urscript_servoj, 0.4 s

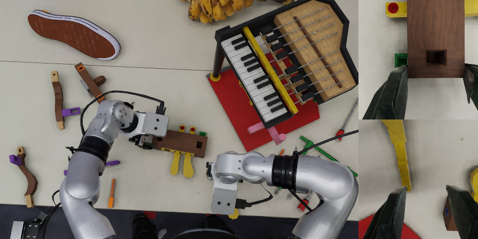R joints -101 -53 96 -23 -2 -5 68, 224 -65 62, 3 -1 -100, 13 99 0, 42. L joints -82 46 -88 44 -38 -7 -71, 333 97 35, -9 -49 -87, -98 20 -1, 50. Camera 87 38 933, 31 0 -95, -2 -100 0
servoj([-1.7612, -0.9215, 1.6798, -0.3963, -0.0347, -0.0875, 1.1834]) # right
rq_move(124) # right
servoj([-1.4329, 0.7965, -1.5370, 0.7764, -0.6586, -0.1176, -1.2333]) # left
rq_move(99) # left

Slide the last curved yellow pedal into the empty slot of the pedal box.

servoj([-1.7390, -1.0347, 1.6948, -0.4532, -0.0309, -0.1958, 1.1653]) # right
rq_move(125) # right
servoj([-1.4275, 0.8020, -1.5387, 0.7643, -0.6606, -0.1080, -1.2257]) # left
rq_move(229) # left
